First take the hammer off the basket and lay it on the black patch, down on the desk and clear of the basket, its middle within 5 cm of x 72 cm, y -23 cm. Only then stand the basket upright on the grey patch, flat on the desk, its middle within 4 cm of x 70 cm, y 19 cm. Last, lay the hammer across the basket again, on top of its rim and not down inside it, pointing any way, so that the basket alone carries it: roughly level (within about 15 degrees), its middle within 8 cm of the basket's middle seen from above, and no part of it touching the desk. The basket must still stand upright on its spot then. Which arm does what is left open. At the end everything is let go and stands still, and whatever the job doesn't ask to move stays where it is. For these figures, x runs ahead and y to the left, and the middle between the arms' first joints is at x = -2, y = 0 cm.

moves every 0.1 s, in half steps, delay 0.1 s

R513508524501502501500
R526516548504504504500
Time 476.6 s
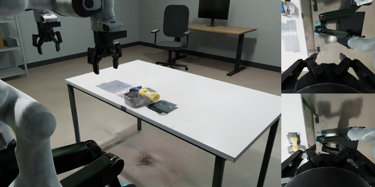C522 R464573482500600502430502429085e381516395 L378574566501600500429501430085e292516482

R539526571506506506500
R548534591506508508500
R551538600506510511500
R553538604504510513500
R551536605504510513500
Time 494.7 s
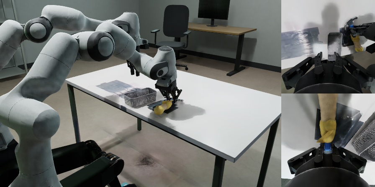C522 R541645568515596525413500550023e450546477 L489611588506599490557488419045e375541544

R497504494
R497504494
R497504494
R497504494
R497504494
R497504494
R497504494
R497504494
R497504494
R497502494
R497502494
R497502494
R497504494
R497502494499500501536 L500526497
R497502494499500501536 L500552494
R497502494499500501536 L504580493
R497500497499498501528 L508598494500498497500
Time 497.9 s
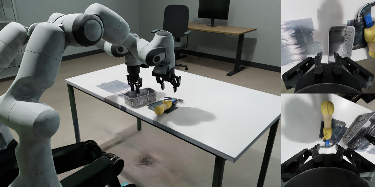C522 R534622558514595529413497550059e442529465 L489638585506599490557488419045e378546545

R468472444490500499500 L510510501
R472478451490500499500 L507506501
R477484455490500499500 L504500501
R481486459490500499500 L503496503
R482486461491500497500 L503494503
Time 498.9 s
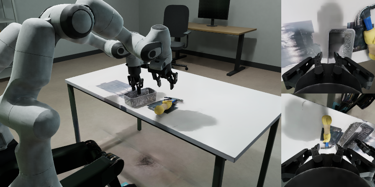C522 R530616550513595529413497549059e437522458 L490639586507599491557488419045e379547545

R491498475491500497500
R493498476491500497500
R494498477491500497500
R493498482493502499500
R493496487
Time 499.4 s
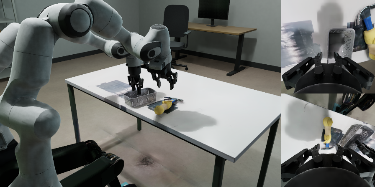C522 R529616548514595527413499548059e436521458 L490639586507599490557488419045e379547545

R494498494
hold
hold
hold
hold
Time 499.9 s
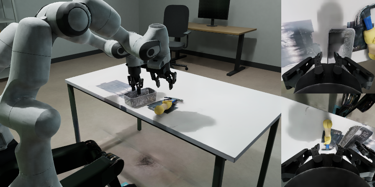C522 R528616547514596525413500550059e435520457 L490639585507599490557488419045e379547545

hold
hold
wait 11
L500500500500500500460
L500500500500500500460
L500500500500500500460
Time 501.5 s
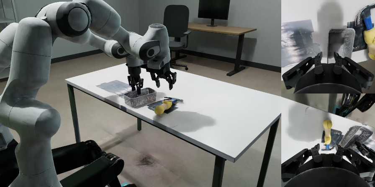C522 R528616547514596525413500550059e435520457 L490639585507599490558488419037e379547545

L500500500500500500470
R503498503 L500500500500500500485
R503498503 L500502500500500500495
hold
hold
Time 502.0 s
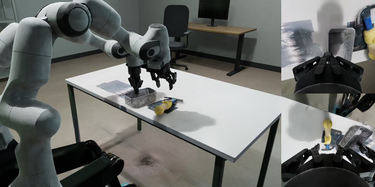C522 R528616547515596525413500550059e435520457 L490639585507599490558488419004e379547545

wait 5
L499478501
L499456501
L482430524500506500496
L465408547500514500496
L447420566500520500496
L433440580500524500496
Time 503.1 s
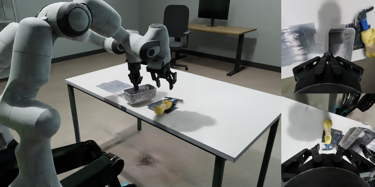C522 R529616547515596525413500550059e435520457 L488630590506599490554488417004e377546547

L429464582500526500496
L443480559499520499496
L447488555499522499496
L446488553500524500496
L440486559500526500496
